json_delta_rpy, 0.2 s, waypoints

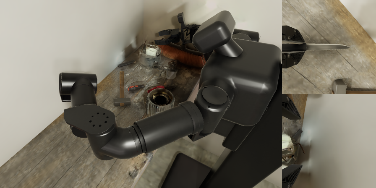R 483 -335 215, 92 26 -28, 27 -96 -1, 103. L 497 273 55, 18 -19 -97, -73 -68 0, 22. Camera -19 613 816, 38 -58 -72, -85 -53 -1

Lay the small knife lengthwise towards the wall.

{"left": {"position": {"x": -13.9, "y": -8.9, "z": -2.7}, "rotation": {"roll": -0.2, "pitch": 0.4, "yaw": 6.5}, "grip": 0.00}}
